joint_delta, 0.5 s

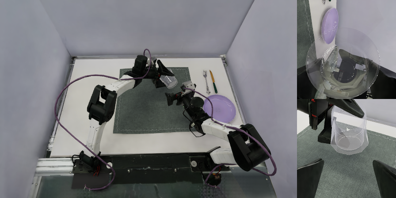R joints 26 77 24 49 1 -2, 357 -135 169, 90 42 -6, 42 -91 0, 91. L joints -30 130 100 5 49 -77, 427 -105 181, 15 -95 -28, 13 -26 96, 77. Camera -156 27 953, 51 -2 -86, -2 -100 1

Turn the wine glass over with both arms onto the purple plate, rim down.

R499547553519498500499 L500503500497499504469
